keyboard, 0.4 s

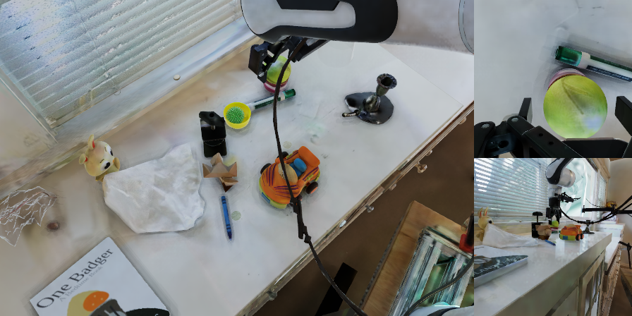R 86 612 532, 0 100 0, -77 0 -64, 85. Camera 666, 0 89 46, 100 0 0

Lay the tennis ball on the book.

> x42
